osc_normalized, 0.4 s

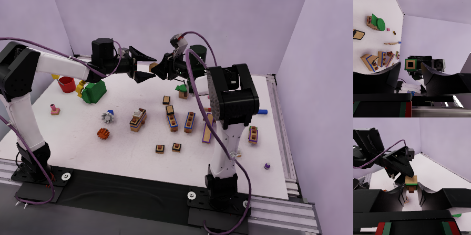R 397 -26 232, 43 90 2, 89 -42 -18, 31. L 404 -7 227, 59 -78 -19, 17 -11 98, 61. Camera -346 -219 727, 70 11 -71, 15 -99 0

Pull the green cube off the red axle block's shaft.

[0.000, 0.000, 0.000, 0.000, 0.000, 0.000, 0.59, 0.000, -0.004, 0.003, 0.000, 0.000, 0.000, -0.31]
